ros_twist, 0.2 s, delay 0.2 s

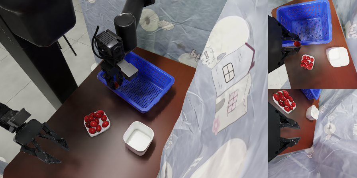R 160 -300 184, 78 0 -63, 10 -99 12, 40. L 156 62 164, 0 2 -100, -31 -95 -2, 27. Camera 453 -306 803, -27 50 -82, 88 48 0

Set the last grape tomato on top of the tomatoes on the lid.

right_twist: {linear: {x: 0.000, y: 0.000, z: 0.000}, angular: {x: 0.00, y: 0.00, z: 0.00}}
right_gripper: {position: 0.039}
left_twist: {linear: {x: -0.005, y: -0.245, z: -0.087}, angular: {x: 0.00, y: 0.02, z: 0.75}}
left_gripper: {position: 0.023}
